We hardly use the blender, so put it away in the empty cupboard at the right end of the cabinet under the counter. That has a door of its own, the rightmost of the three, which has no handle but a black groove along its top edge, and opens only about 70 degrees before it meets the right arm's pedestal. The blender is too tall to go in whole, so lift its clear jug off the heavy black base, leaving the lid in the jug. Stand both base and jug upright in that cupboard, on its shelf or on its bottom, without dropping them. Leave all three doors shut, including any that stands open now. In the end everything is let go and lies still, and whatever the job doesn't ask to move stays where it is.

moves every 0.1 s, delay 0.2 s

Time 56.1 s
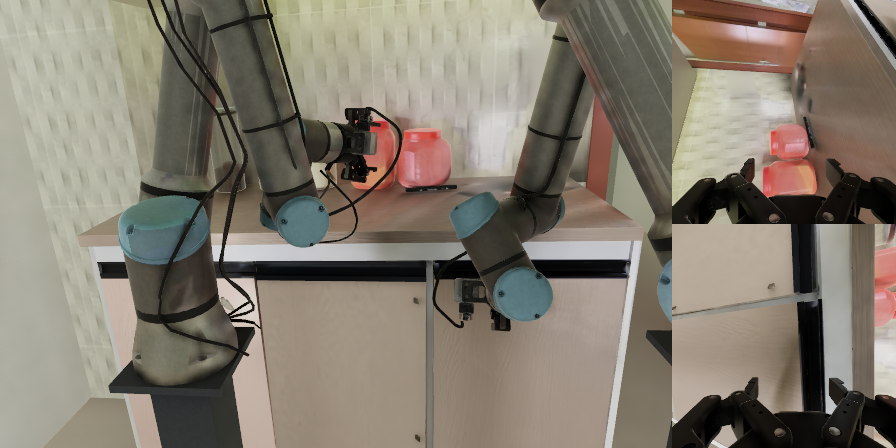C518 R579613467519542589511409541087 L524542506557521580488598483088

hold
hold
hold
hold
hold
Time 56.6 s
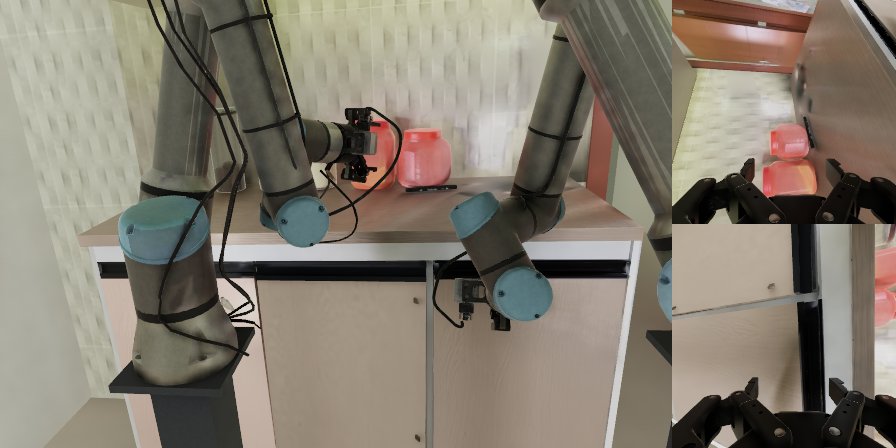C518 R579613467519542589511409541087 L524542506557521580488598483088

hold
hold
hold
hold
hold
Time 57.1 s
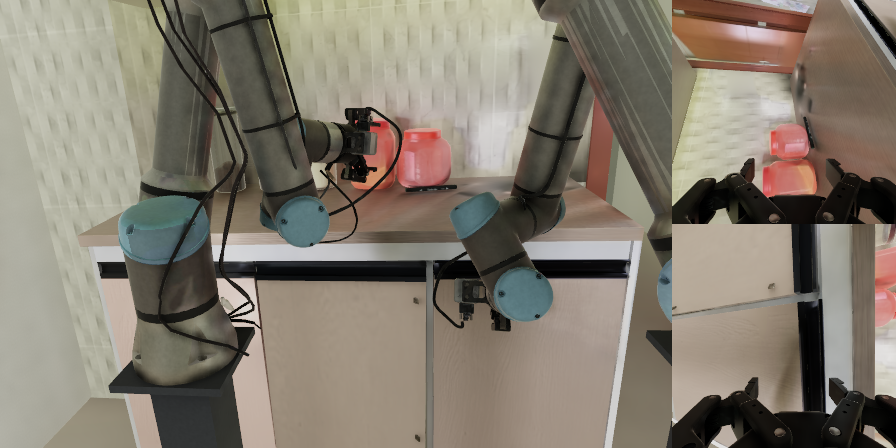C518 R579613467519542589511409541087 L524542506557521580488598483088

done
